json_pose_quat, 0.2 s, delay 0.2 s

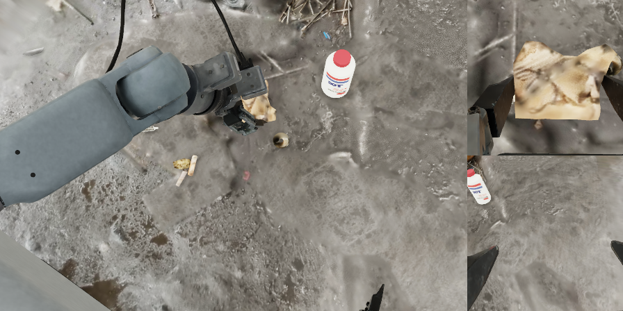R 299 -357 243, 80 11 -59, 14 -99 0, 101. L 473 9 60, 47 -30 -83, -62 -78 -8, 76. Camera 129 -176 1115, 22 15 -96, 56 -83 0
{"right": {"position": [0.299, -0.357, 0.243], "rotation": [0.033, -0.888, -0.062, -0.454], "gripper": 0.101}, "left": {"position": [0.473, 0.009, 0.060], "rotation": [0.060, 0.899, -0.328, 0.284], "gripper": 0.076}}

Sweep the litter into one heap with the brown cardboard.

{"right": {"rotation": [0.032, -0.888, -0.062, -0.454]}, "left": {"position": [0.521, 0.019, 0.059], "rotation": [0.024, 0.917, -0.252, 0.309], "gripper": 0.035}}
